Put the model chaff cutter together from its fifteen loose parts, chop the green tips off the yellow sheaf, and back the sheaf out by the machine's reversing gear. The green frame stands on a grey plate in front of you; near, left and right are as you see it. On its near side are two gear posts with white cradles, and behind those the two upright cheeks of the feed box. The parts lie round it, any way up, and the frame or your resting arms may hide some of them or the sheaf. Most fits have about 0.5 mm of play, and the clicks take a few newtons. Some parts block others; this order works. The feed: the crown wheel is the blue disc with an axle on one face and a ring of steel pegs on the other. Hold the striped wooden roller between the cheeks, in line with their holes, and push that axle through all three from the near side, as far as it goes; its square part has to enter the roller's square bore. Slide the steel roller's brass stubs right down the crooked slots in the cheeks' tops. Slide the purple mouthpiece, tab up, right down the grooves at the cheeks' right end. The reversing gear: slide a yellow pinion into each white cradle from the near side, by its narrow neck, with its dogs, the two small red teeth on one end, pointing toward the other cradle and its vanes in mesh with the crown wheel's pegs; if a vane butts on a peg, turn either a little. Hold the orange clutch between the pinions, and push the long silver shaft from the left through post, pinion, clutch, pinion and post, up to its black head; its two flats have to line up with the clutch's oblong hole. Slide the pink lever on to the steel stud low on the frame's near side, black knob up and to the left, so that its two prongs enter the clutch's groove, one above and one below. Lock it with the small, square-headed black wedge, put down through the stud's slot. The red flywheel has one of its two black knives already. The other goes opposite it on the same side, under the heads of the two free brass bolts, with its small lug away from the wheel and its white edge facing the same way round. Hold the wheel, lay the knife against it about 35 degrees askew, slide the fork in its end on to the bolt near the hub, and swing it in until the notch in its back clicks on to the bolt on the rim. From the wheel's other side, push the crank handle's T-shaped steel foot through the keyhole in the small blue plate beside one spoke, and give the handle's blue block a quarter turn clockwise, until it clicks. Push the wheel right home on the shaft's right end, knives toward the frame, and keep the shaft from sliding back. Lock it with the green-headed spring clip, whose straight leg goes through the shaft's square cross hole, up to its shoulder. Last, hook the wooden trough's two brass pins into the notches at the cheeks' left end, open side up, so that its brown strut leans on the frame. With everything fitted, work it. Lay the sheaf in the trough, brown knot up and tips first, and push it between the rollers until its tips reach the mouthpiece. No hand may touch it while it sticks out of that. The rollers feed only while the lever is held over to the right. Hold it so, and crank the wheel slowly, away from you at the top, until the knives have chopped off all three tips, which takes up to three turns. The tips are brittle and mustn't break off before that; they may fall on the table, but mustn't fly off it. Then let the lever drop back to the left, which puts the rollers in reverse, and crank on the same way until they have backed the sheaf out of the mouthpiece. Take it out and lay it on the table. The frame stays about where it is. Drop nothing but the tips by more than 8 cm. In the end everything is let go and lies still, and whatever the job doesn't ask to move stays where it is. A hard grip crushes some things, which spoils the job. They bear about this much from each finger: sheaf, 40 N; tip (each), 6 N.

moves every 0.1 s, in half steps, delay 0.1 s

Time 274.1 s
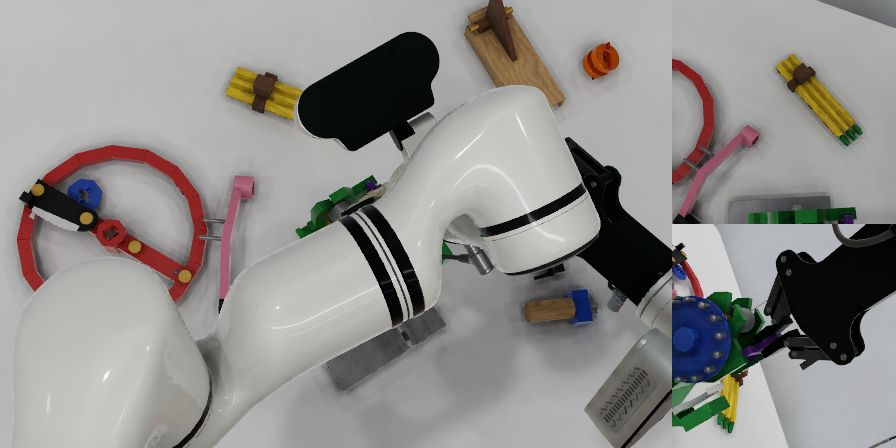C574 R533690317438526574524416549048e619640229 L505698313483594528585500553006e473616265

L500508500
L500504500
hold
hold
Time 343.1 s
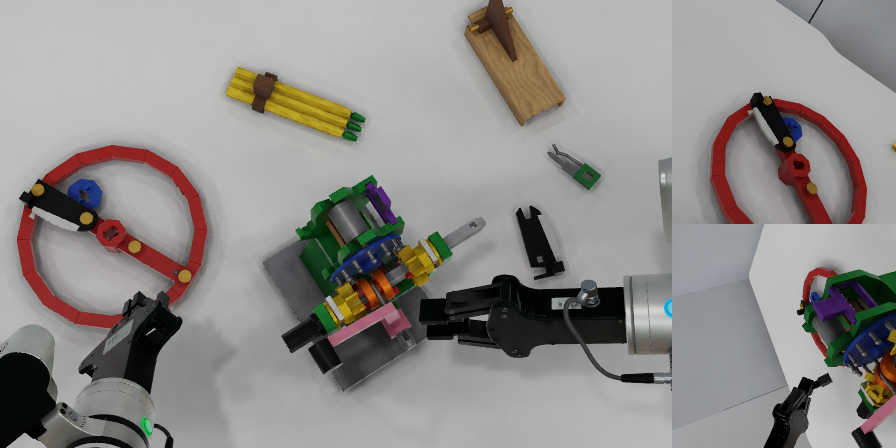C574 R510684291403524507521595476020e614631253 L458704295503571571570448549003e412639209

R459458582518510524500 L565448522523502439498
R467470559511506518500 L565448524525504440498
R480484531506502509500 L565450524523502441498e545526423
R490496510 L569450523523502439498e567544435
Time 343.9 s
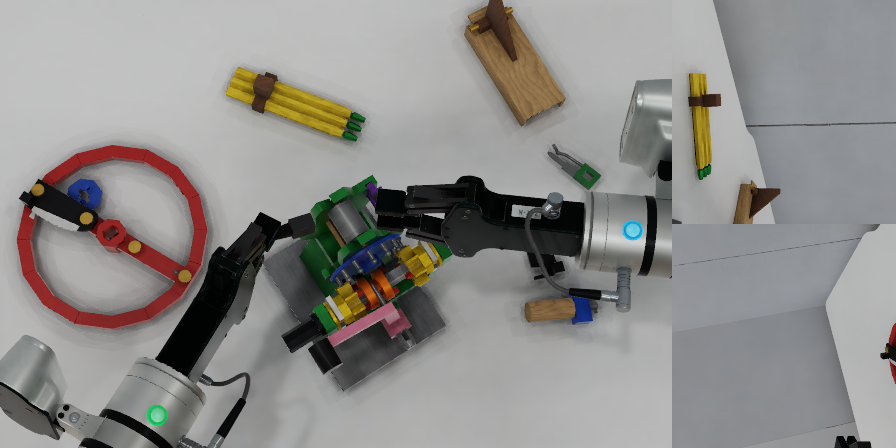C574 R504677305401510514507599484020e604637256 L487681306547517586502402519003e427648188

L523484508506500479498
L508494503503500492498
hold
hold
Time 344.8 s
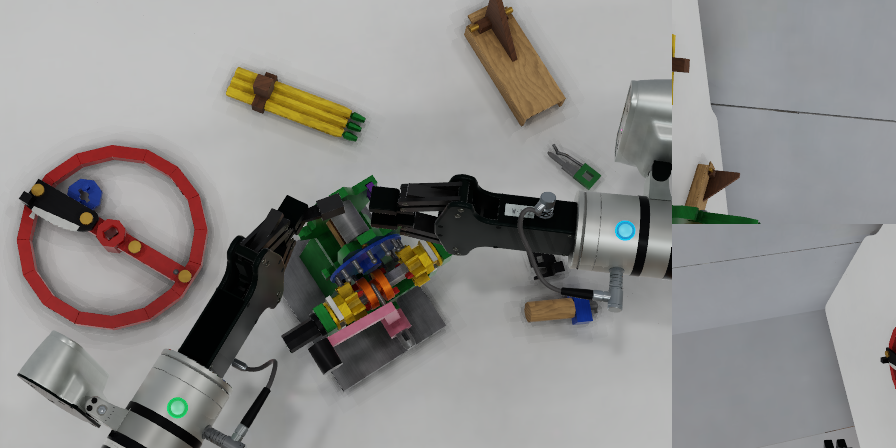C574 R501678305402510517507599485020e604638256 L489679307549510587492401515003e433651189

R478502500
R481502503
R483502505
R485500503
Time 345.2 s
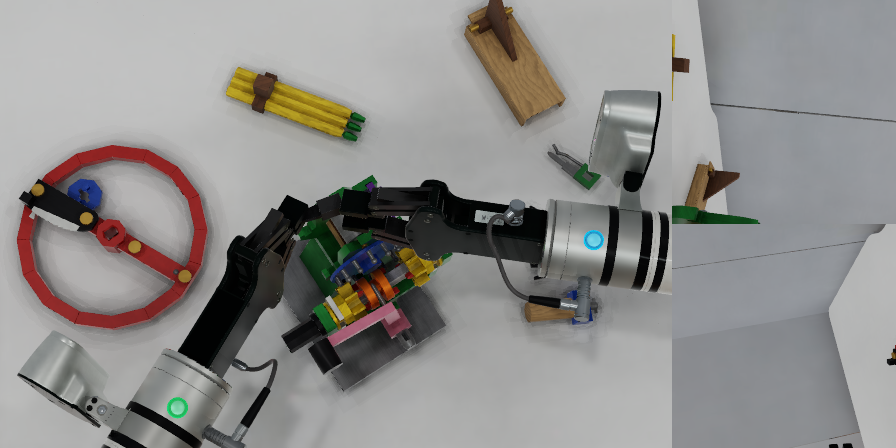C574 R497678305402509518506599485020e602639255 L489679307549510587492401515003e433651189

R489502504
R489500502
R487500504
R487500502
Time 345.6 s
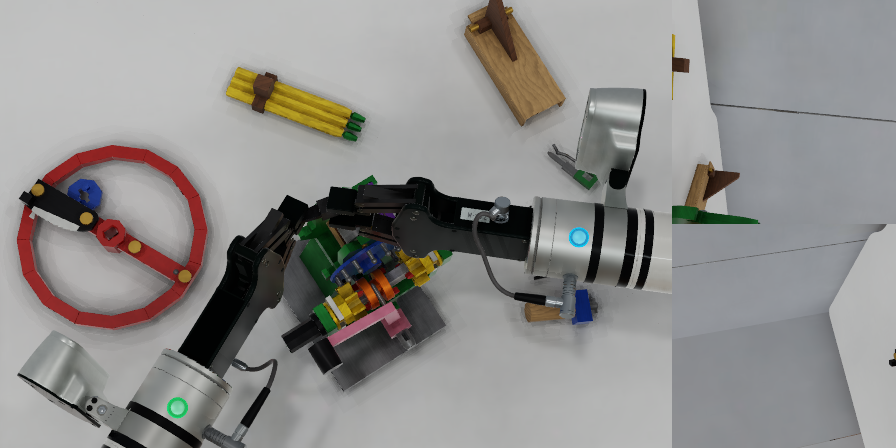C574 R494678305402509518507599485020e601640256 L489679307549510587492401515003e433651189

R494500501500500500480
R498502502500500500480
R500500502500500500489
R500500502500502500489
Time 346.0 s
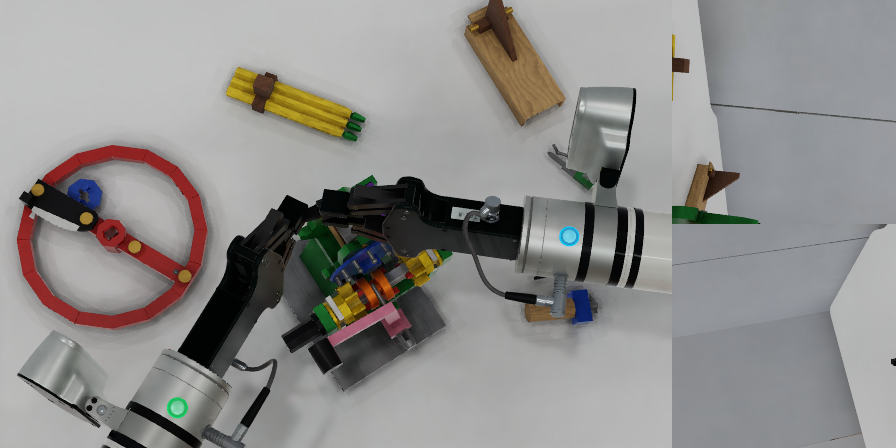C574 R493678305402509517506599485011e600640256 L489679307549510587492401515003e433651189

R502500502500502500489
hold
hold
hold
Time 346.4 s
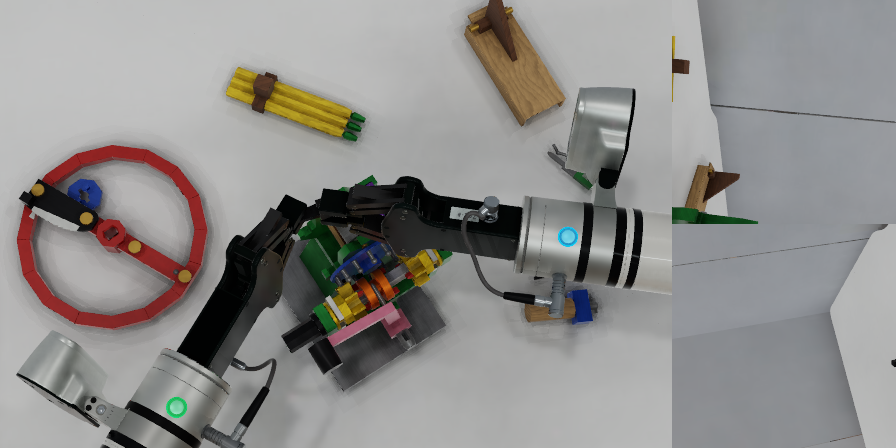C574 R493678305402509518506599485011e600640256 L489679307549510587492401515003e433651189

hold
L500500498500500500514
L500500500500500500510
L500500500500500500506
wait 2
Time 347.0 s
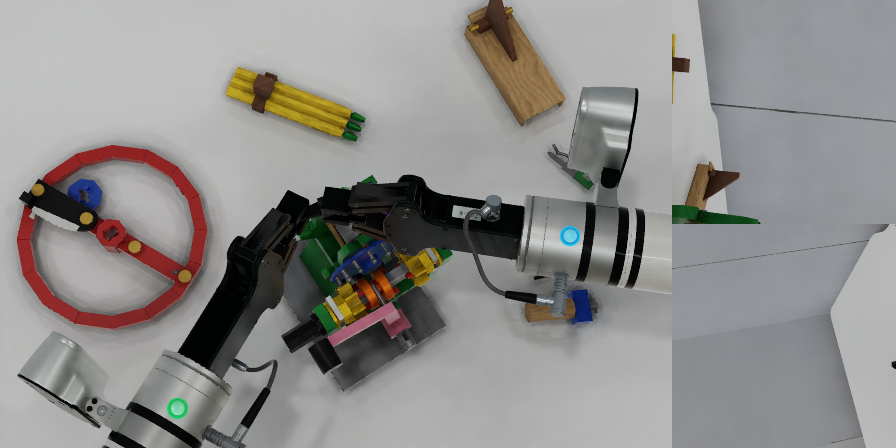C574 R494678306402509518506599485011e601640256 L489679307549510587492401515012e433650187

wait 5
L489498480
L477496459
R514494490508504487490 L484510442488496488500
R528488483517508477490 L498524433476494475500
R554482471529512463490 L513534431468492464500
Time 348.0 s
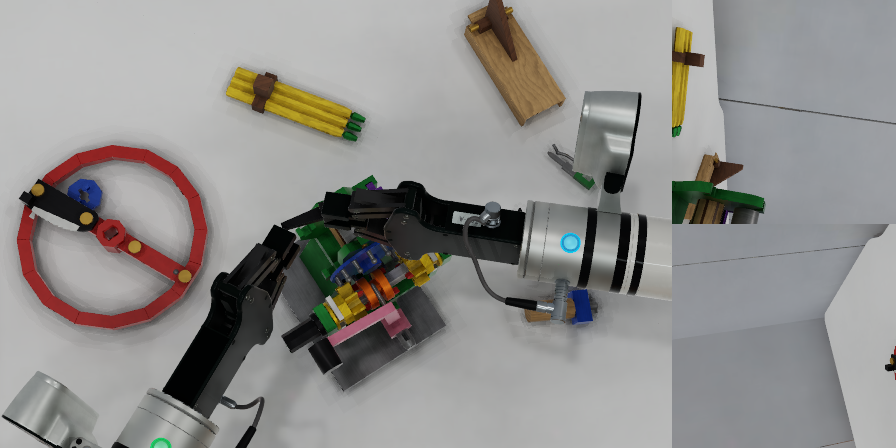C574 R495677304404516521514599490011e607636253 L488680297548512587483404523012e433647180

R571484466540518450490 L520540435465490459500
R576512461542520447490 L526542436463490457500
R576546461542520447490 L528540436462488454500e503482470
R569582466536518450490 L528540436463488457500e498482475
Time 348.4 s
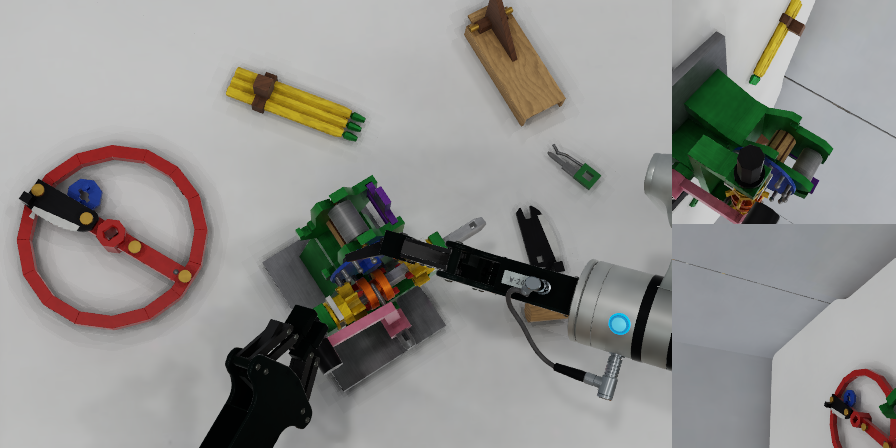C574 R509681296419540542550585515011e621629246 L493688284547519586452423543012e435643172

R557598468533514453490 L528542436462490454500
R533594474526502448490 L520536447470492464500
R513580476519494442490e449534544 L513526460478494476500
R487548494515480440490e425518588 L506514479488498488500
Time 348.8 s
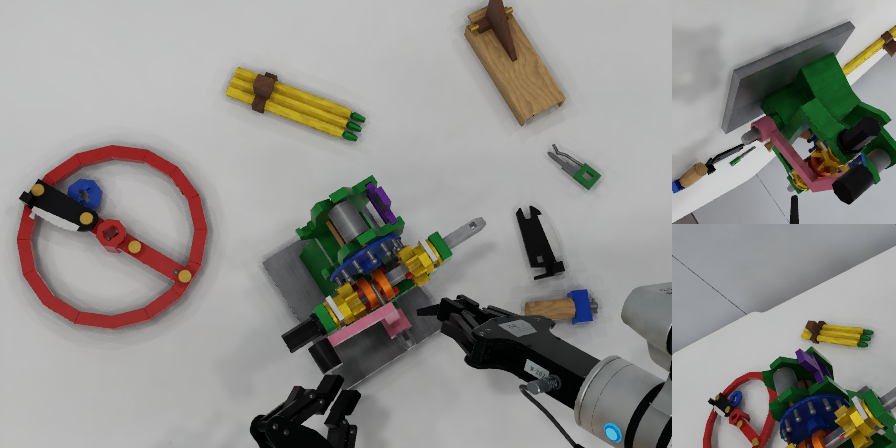C574 R519701291441559554580552530011e616633246 L498695273548525584432450554012e435641169

R470536488503476442490 L501506492
R458516496501470441490
R454512498501468441490e351482603
R457506502502474454490e373492560
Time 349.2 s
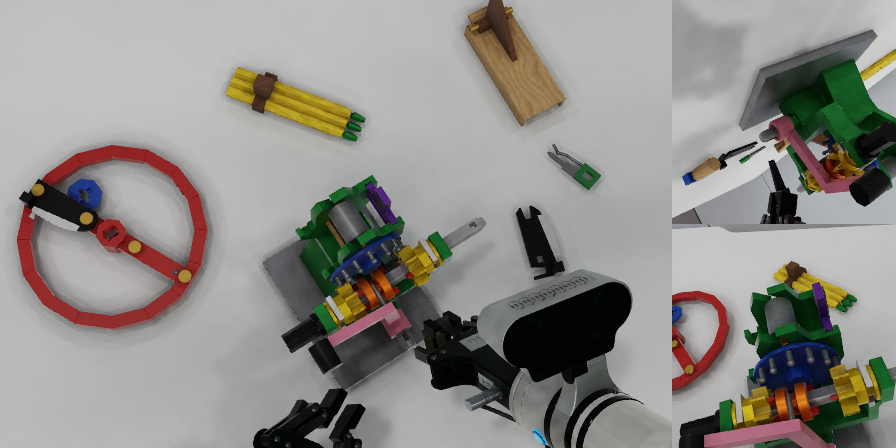C574 R515709289464582545588513547011e597632265 L498696272548526584431452554012e435641169

R466508496498482465490
R482504499499490482490
R487496504
hold
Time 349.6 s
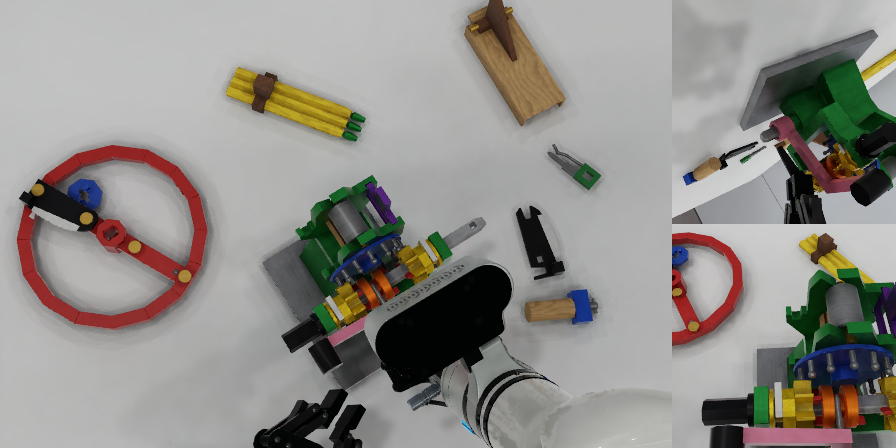C574 R511710288473587542585501553012e582630271 L498696272548526584431452554012e435641169

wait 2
R500504500
R500510498
R501512496
R500512498
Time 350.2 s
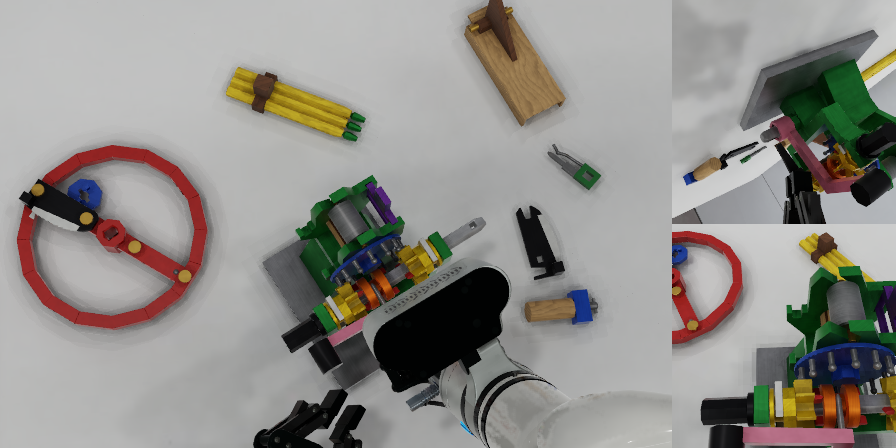C574 R511711288473587542584500554012e582631271 L498696272548526584431452554012e435641169

R500510500e509518485
R500508500e509520483
R503508496
R500508498
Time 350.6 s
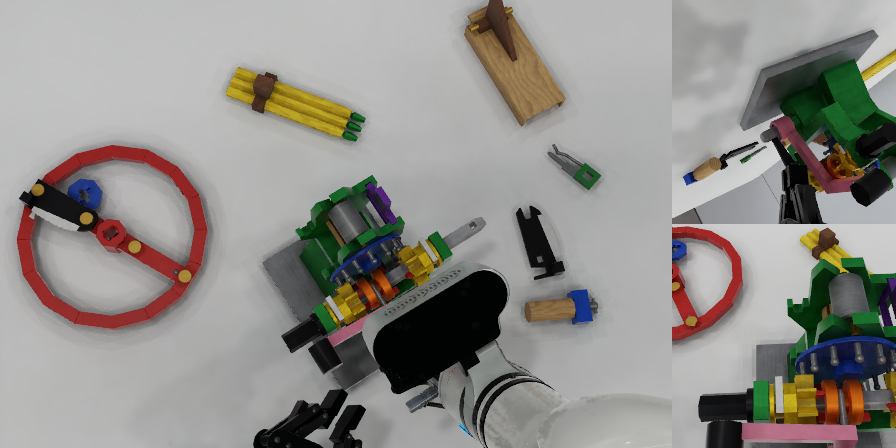C574 R511712288473587542585500553012e582633269 L498696272548526584431452554012e435641169

R500506500
hold
hold
hold
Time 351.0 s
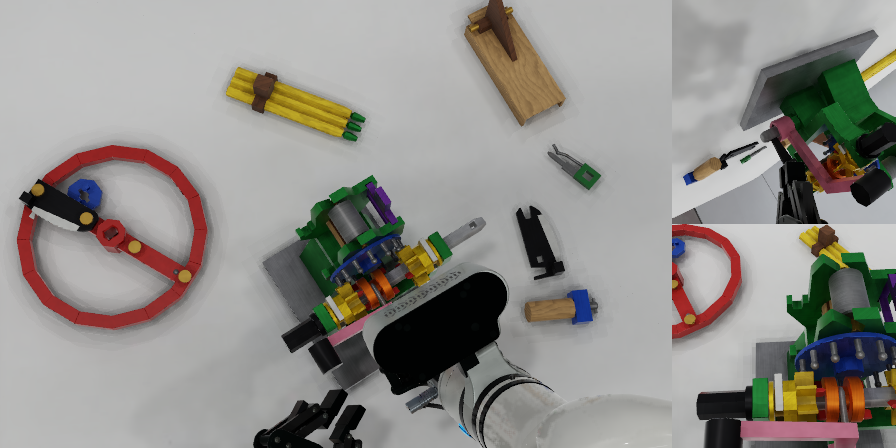C574 R511713288473587542585500553012e583634269 L498696272548526584431452554012e435641169

R500508500
R500514500
R500510498
R500508500
R500512500500498502490e510514488
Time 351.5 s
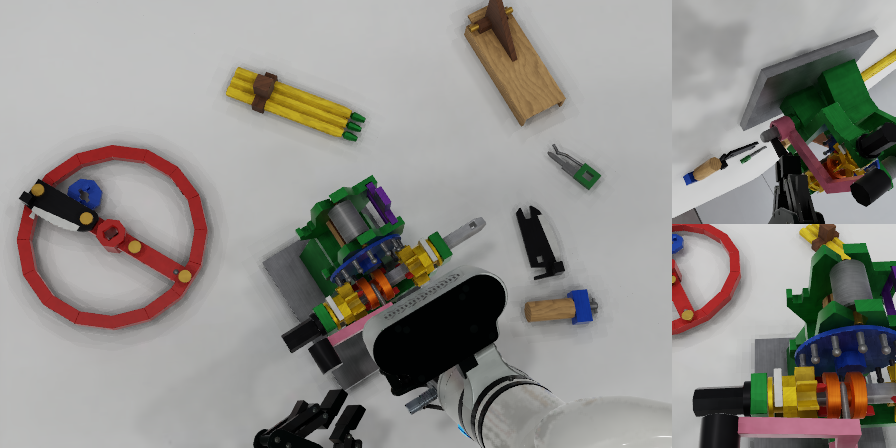C574 R511715288473587542585500553012e583635268 L498696272548526584431452554012e435641169

R500510500e511516486
R500508498
R500508500
R500508500
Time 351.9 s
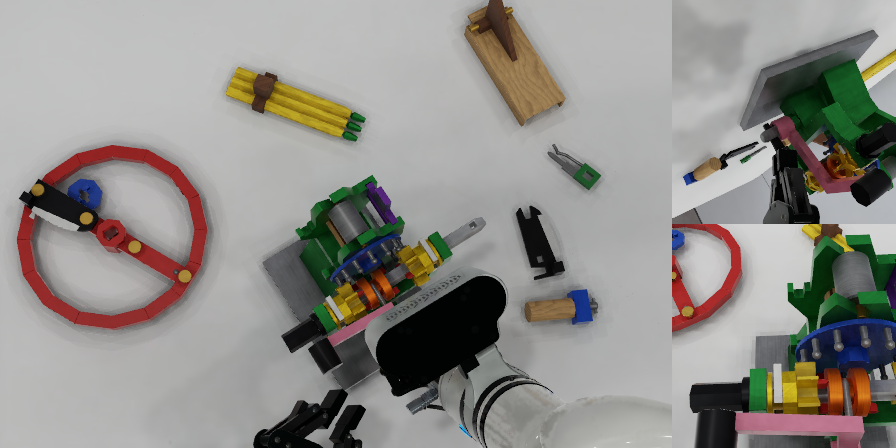C574 R511717288472586542584501554012e584637266 L498696272548526584431452554012e435641169

R500508500
R500504500
Re501508492
Re501508492
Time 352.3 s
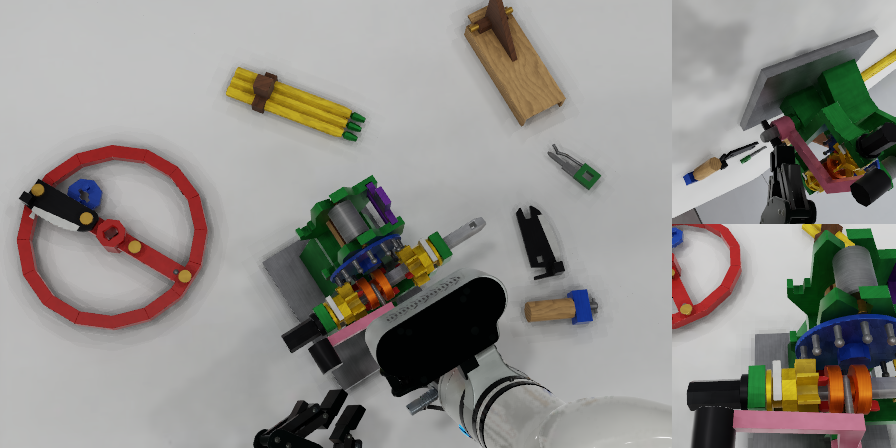C574 R511718288472586542584501555012e584637266 L498696272548526584431452554012e435641169

hold
R500502500498500500514
R500502500498500500505
hold
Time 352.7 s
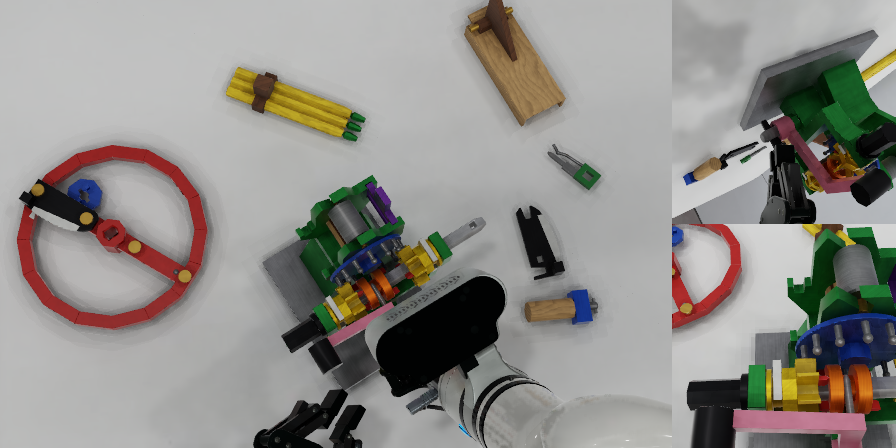C574 R511718288472587541584502554019e585638265 L498696272548526584431452554012e435641169

hold
hold
hold
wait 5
R503486492 L474506511492488497511
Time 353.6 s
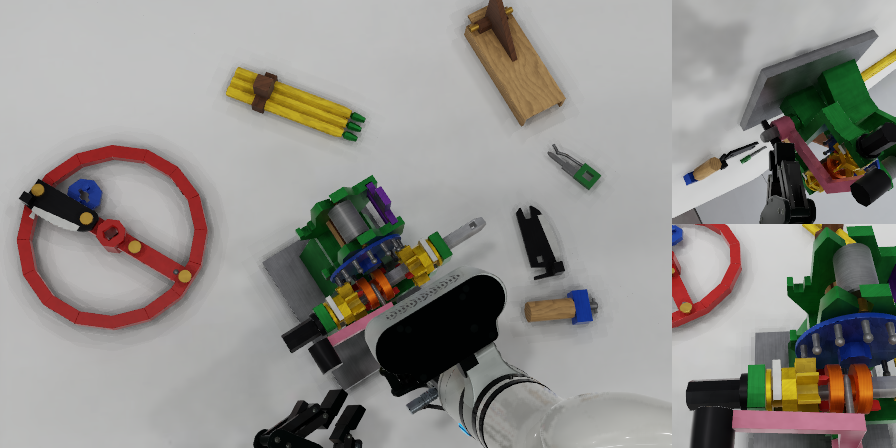C574 R511718288472587541584501554016e585638265 L498696272548526584431452554012e435640168

R509472485 L449512523483478493511
R535472488 L415518539472466489507
R560478495 L393522550464456487500
R573492503 L385522550462452485500
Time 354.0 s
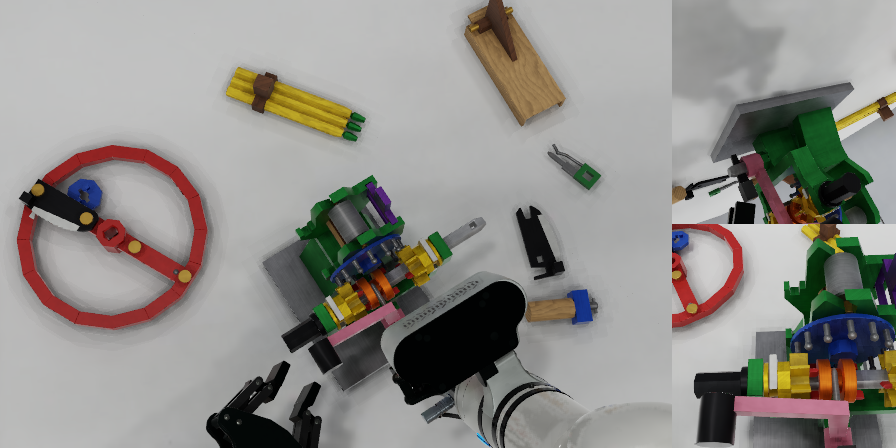C574 R517713286472587541584502555016e590636265 L482700279531540586417466545022e441641167

R564498504e566494475 L385522550462452483500
R538500503e541504477 L385522552462452485500
R514502499 L387520552464452485500e618564577
L390518555464452485500e548568606
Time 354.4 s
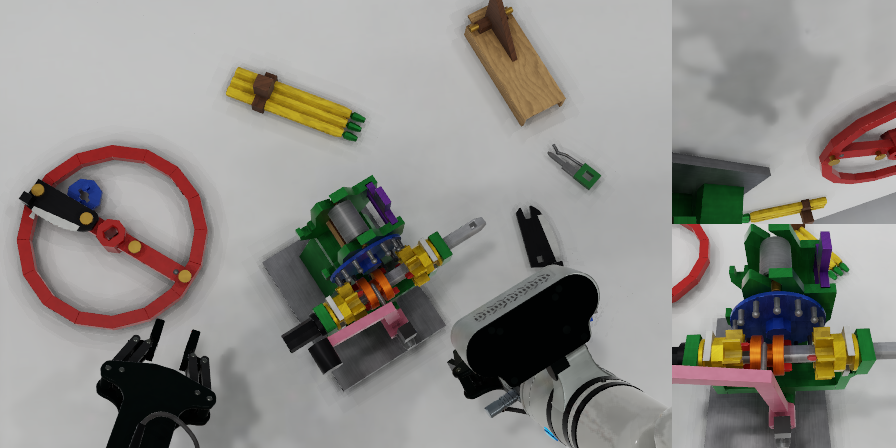C574 R525712287472587541584501554016e599635262 L456706289506562578403484520022e452648174

L398516558465450479500
L392510566465458490500
L399514563464458487500e432526669
L423508555473470491500
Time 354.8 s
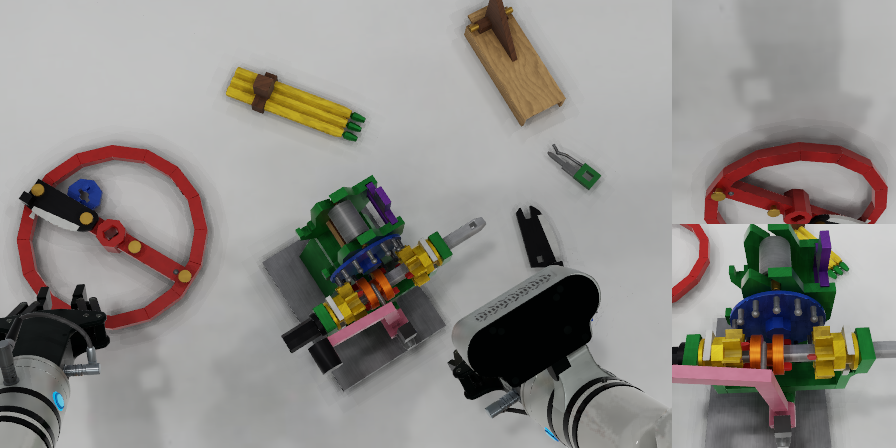C574 R525712287472587541584501554016e599635262 L433712298491582556401499484022e451657198

Re502510490 L439502546481478494500
Re502510490 L469502523489488496500
L492496511e479494516
Le486496499
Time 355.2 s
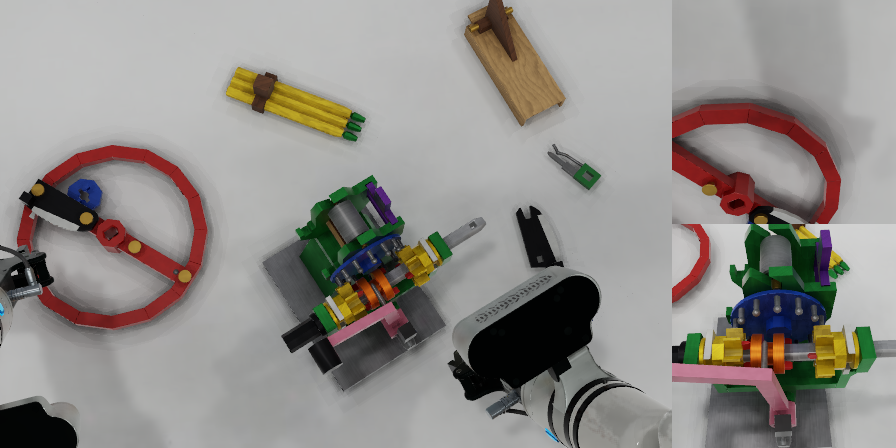C574 R525713287472587541584502554016e600636261 L426712304488587548403501475022e443657215

L496502497
L496502497
hold
hold
